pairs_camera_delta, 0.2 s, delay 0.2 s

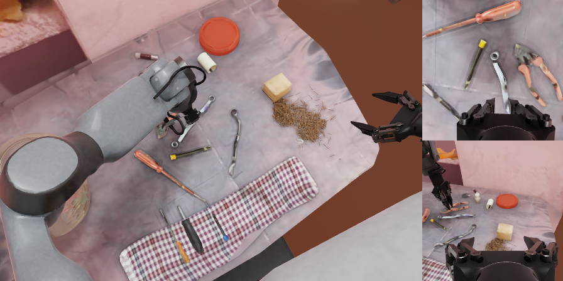R 348 -72 928, -64 -31 71, 64 -72 26, 89. L -56 -62 1116, 11 23 97, -62 -74 25, 25. Camera 1110, 0 -33 -95

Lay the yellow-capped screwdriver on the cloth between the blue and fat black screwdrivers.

L: position x=-12 y=+66 z=-33 rotation rx=-3.4 ry=+1.0 rz=+21.5 grip=+2
